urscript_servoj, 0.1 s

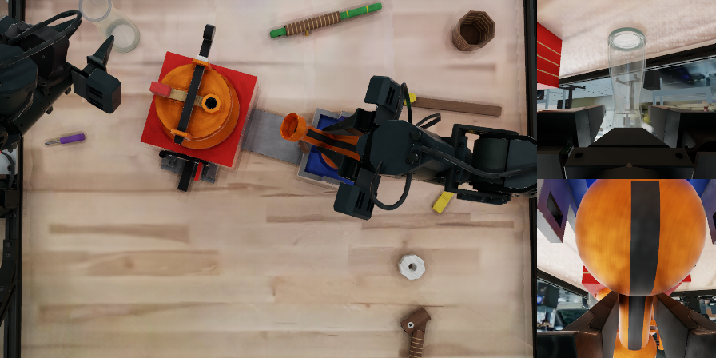R joints -7 84 43 -2 6 -175, 80 -75 128, 23 71 -67, -96 29 -1, 23. L joints 45 61 15 15 -15 -5, 241 270 111, 77 -44 -47, 50 87 1, 52. Camera -4 4 865, 4 1 -100, -1 -100 -1
servoj([-0.1308, 1.4574, 0.7441, -0.0388, 0.1113, -3.0577]) # right
rq_move(182) # right
servoj([0.7830, 1.0668, 0.2680, 0.2618, -0.2688, -0.0890]) # left
rq_move(89) # left

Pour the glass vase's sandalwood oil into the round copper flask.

servoj([-0.1356, 1.4977, 0.7219, 0.0095, 0.0986, -3.0642]) # right
rq_move(255) # right
rq_move(85) # left
